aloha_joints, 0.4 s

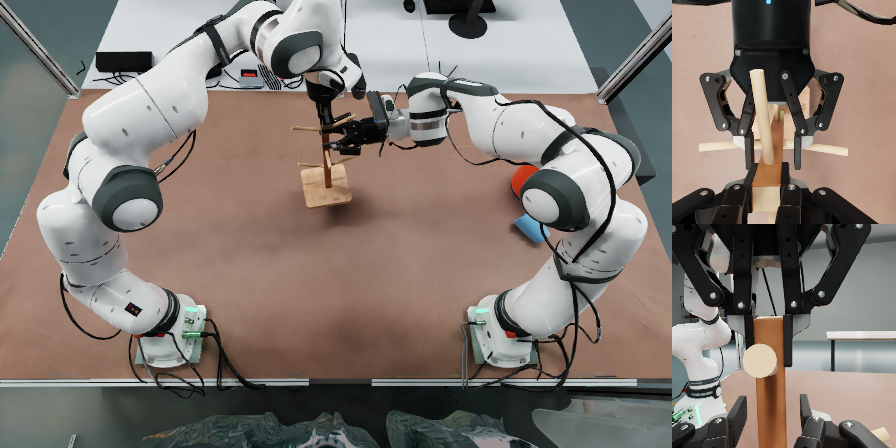R joints 34 18 -1 -113 103 107 -131, 439 42 375, -20 98 -4, 98 20 -1, 49. L joints -31 21 -22 -72 6 91 27, 441 40 428, -2 -3 -100, -98 -20 2, 23. Camera -188 19 1151, 42 -1 -91, 0 -100 1
[-0.549, 0.367, -0.389, -1.251, 0.107, 1.585, 0.467, 0.26, 0.592, 0.314, -0.013, -1.975, 1.801, 1.869, -2.289, 0.55]

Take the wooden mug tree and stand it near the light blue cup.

[-0.547, 0.363, -0.389, -1.257, 0.107, 1.588, 0.469, 0.00, 0.596, 0.317, -0.012, -1.969, 1.800, 1.875, -2.275, 0.00]
